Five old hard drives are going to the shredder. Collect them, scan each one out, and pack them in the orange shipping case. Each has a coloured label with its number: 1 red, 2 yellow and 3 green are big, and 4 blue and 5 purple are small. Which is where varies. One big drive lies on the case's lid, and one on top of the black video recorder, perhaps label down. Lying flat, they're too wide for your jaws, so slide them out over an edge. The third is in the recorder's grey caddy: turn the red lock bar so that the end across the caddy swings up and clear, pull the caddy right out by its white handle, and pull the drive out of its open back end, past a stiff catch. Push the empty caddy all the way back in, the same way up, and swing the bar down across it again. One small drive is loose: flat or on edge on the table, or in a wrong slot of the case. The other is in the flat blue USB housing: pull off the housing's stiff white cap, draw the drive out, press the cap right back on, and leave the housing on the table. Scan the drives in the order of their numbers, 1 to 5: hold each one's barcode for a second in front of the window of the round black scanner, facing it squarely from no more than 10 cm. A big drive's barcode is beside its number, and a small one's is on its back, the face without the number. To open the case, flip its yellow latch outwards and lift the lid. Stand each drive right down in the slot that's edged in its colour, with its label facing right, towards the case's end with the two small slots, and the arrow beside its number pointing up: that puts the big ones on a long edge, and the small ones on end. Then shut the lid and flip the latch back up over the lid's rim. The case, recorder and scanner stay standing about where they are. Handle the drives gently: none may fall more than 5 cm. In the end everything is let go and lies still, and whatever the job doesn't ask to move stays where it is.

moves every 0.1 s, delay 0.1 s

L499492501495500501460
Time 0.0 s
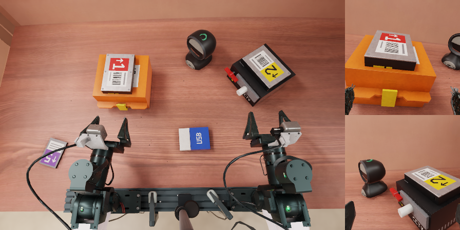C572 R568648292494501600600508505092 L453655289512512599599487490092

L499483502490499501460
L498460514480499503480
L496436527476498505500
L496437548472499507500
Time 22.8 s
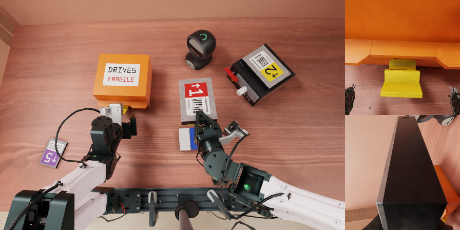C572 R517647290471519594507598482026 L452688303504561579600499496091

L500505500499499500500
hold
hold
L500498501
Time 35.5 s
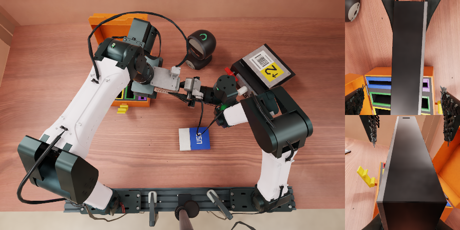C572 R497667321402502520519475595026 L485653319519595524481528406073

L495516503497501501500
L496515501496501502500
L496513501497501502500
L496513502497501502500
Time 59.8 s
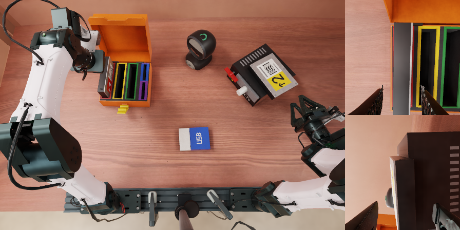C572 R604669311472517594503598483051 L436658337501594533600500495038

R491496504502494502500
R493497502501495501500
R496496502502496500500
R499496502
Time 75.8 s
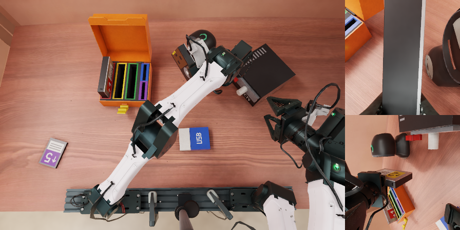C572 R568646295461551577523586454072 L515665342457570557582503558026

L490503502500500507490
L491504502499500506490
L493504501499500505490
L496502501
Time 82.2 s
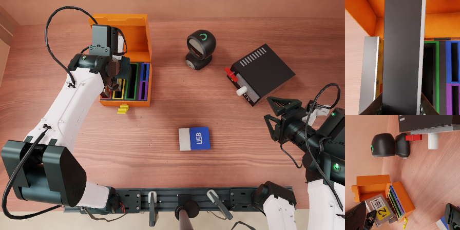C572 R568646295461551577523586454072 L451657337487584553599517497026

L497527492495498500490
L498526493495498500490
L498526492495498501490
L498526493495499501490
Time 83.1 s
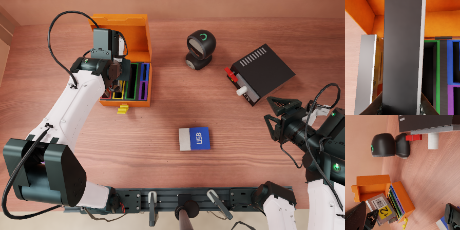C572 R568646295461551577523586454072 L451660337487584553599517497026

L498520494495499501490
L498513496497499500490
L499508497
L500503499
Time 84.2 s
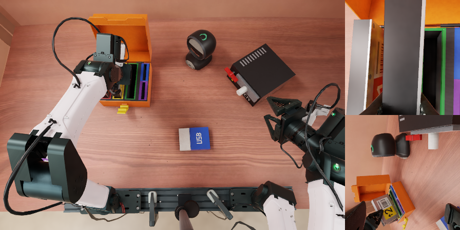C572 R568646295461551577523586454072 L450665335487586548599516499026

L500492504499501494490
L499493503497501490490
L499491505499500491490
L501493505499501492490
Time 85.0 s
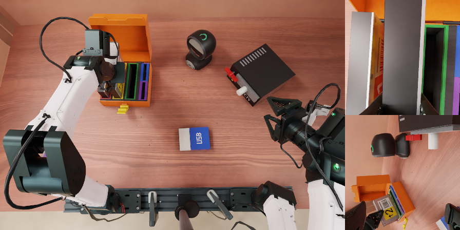C572 R568646295461551577523586454072 L448667335496590543600505499026

L501501507498501495490
L501502505498501496490
L502501503499501497490
L502501502
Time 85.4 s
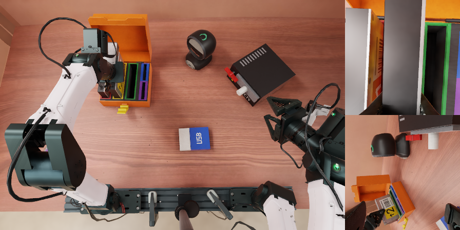C572 R568646295461551577523586454072 L447669336499592540600502499026

L502503501
L502506500499501498490
L502508499498501498490
L502510499
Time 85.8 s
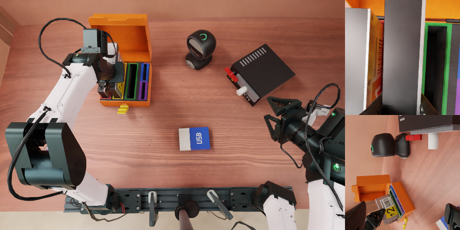C572 R568646295461551577523586454072 L447670336499592540600501499026

L502511499
L502511499
L501510499
L501510500
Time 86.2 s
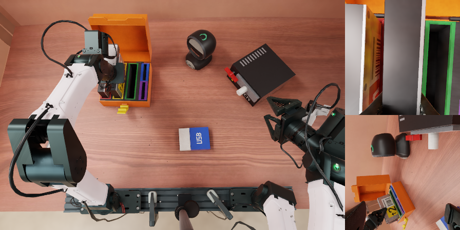C572 R568646295461551577523586454072 L447673336500592539600501499026

L501509500498501499490
L501510500
L501509501
L501507501
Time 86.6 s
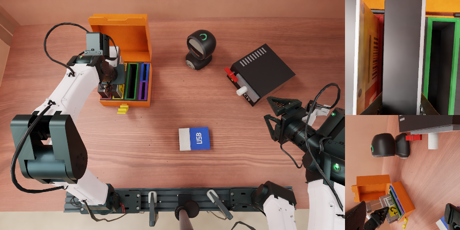C572 R568646295461551577523586454072 L447676337500592538600500499026

L501506501
L500506501
L501504500
L500502500
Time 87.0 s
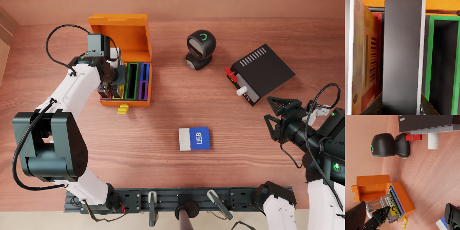C572 R568646295461551577523586454072 L447677337500593538600500499026

L501502500
hold
L500502500
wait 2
L501502500
L501502500
L501502500499500500514
L501502500499500500513
L501502500499500500511
L501503497
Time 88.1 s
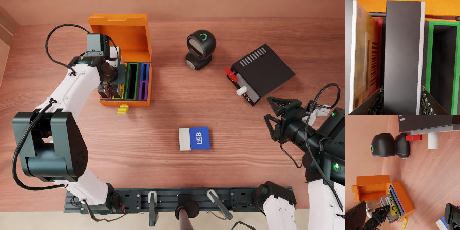C572 R568646295461551577523586454072 L447677338500592539600500499037

L501503497
L500502497
hold
hold
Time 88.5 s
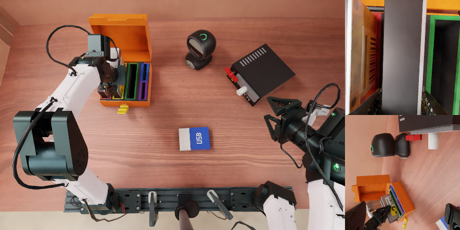C572 R568646295461551577523586454072 L447678337500593537600500499037

L501479505503500500500
L501459509506500500500
L507441510509503501500
L513429508510506502500
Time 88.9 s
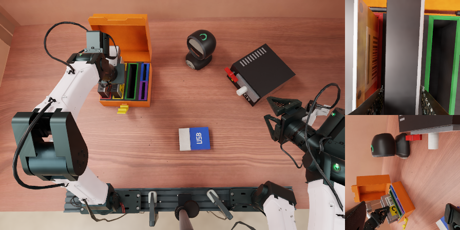C572 R568646295461551577523586454072 L447673337500593536600500499037

L527442504515515505500
L541460504519525508500
L555483499522534512500
L560503493521539516500
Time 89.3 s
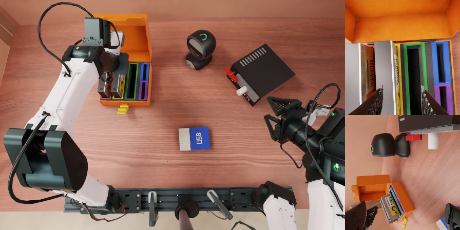C572 R568646295461551577523586454072 L458658341505584554598506480037

L560514491521541519500
L557517491522541520500
L557514491524541521500
L560510489526541521500
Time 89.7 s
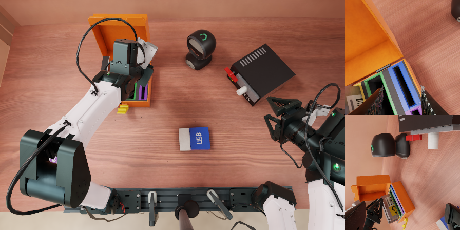C572 R568646295461551577523586454072 L478665342519569570580531448037

L564510488527542521500
L566515485527542522500
L565523483527541523500
L566527481527540523500
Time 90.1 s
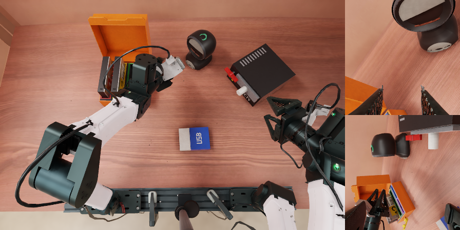C572 R568646295461551577523586454072 L499665343539546579547564439037

L565526480530539522500
L566524479532538521500
L565526477533537521500
L564525477534536520500
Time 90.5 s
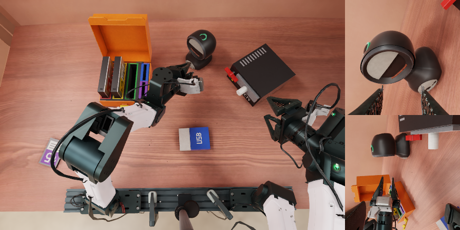C572 R568646295461551577523586454072 L519671340561529573513588455037

L561517483532532516500
L557507489530528512500
L548502495523520507500
L541502499517514504500
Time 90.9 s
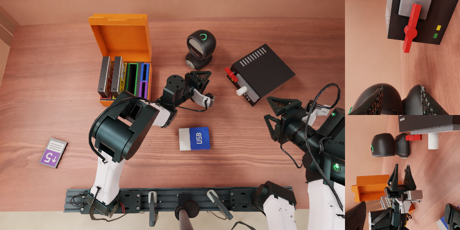C572 R568646295461551577523586454072 L536678339577519561490598481037

L530501500510509503500
L522500500506505501500
L514497498504503501500
L510498496502503500500
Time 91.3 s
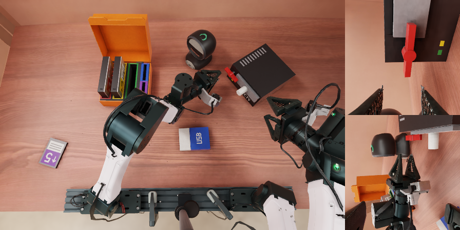C572 R568646295461551577523586454072 L542679341580516558488599489037

L508499495
L508499495
L507500495
L507499495
L506499496
L504499497
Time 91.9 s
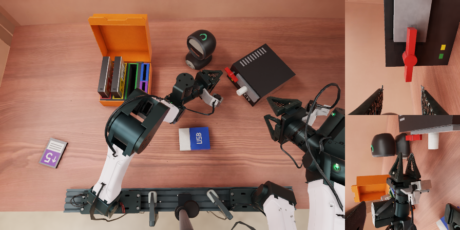C572 R568646295461551577523586454072 L543679340581516556487599490037

L502500498
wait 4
L503501500
L506502500502500500500
L513505501
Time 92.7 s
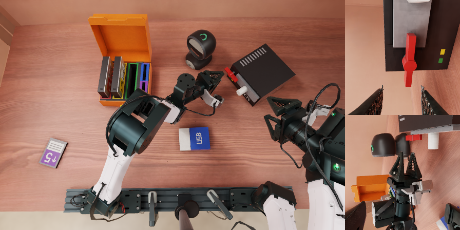C572 R568646295461551577523586454072 L545679339582516555487599491038

L516508502503500500500
L511506503
L508504507
L506501511
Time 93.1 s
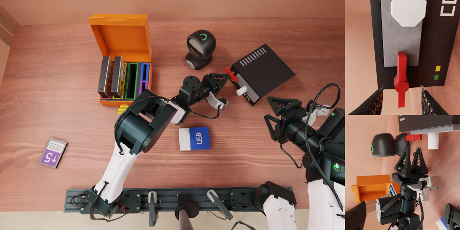C572 R568646295461551577523586454072 L550682338584515553487599493038

L507500511500497500500
L506503509499497501500
L504504508499497501500
L504504509499497501500
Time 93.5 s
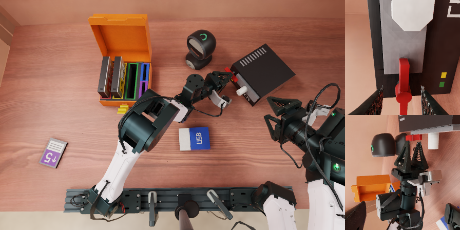C572 R568646295461551577523586454072 L553682340584514552487599494038

L504504510499497501500
L503503509499497501500
L501502507499497500500
L499501505499497500500
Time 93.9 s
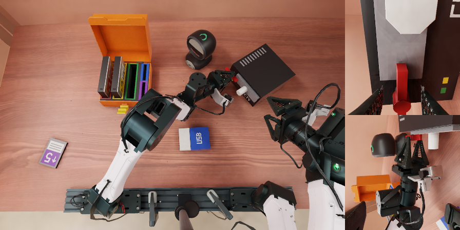C572 R568646295461551577523586454072 L555683342584514552487599494038

L498502505499496501500
L498502504499496501500
L497501505499497500500
L497500504
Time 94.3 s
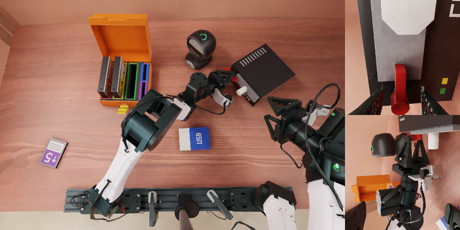C572 R568646295461551577523586454072 L555683342583515553487599493038

L498500503
L498500503
L498500502
hold
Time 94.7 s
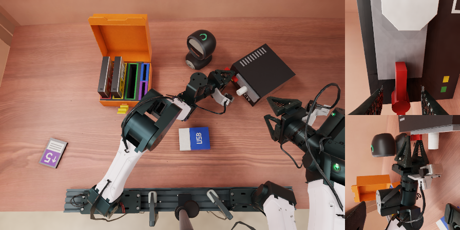C572 R568646295461551577523586454072 L555683343583515554487599493038

hold
hold
L500501500500500500472
L500501500500500500472
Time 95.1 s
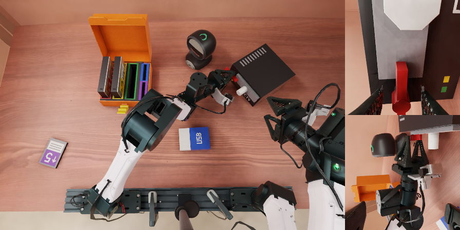C572 R568646295461551577523586454072 L555683343583515554487599493023

L500501500500500501487
L500502500500500501493
L500501500500500501493
L500501500500500501493
L499501500495499497490
L499501500490498494490
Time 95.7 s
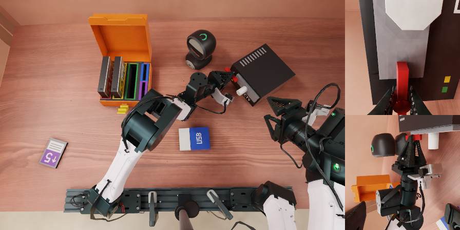C572 R568646295461551577523586454072 L555683343583514554488599492017

L500502500478496487490
L500502500468495480490
L499502500460494475490
L499502501456493473490
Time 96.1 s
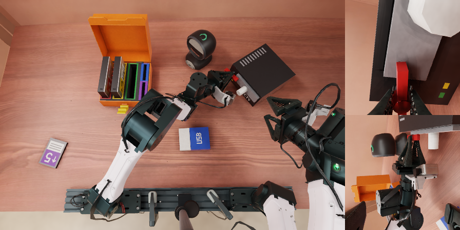C572 R568646295461551577523586454072 L555682342583514554504595469018

L499502500454493472490
L499503500453493472490
L499503500453493472490
L499503500453493472490
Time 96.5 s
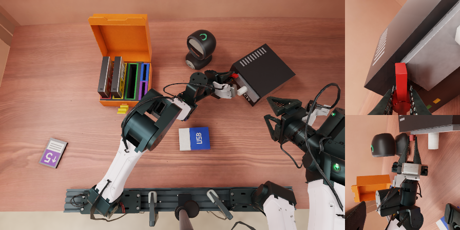C572 R568646295461551577523586454072 L555682342583514554531568434017

L499504499460494477490
L499504499468495482490
L499504499479497489490
L499504499487498494490
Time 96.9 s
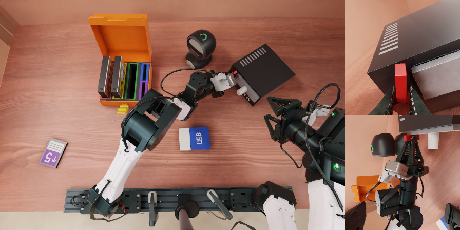C572 R568646295461551577523586454072 L555681343583514554546539420017

L499505499490499496490
L499504499492499497490
L500505499493499498490
L500505498493499499490
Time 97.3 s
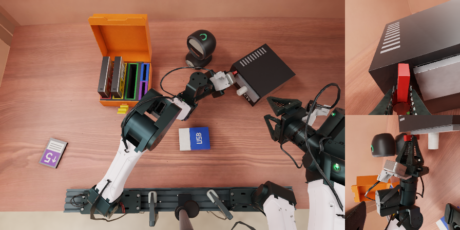C572 R568646295461551577523586454072 L555681343583514554547534419017

L500504499494499499490
L500503499496499499490
L500503499496499499490
L500503499497500500490
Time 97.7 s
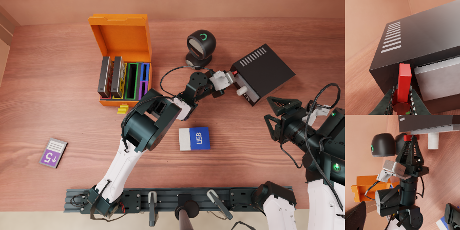C572 R568646295461551577523586454072 L555681343583514554548532418017

L500504499497500500490
L500503499498500500530
L500503499498500500530
L500501499500500501519
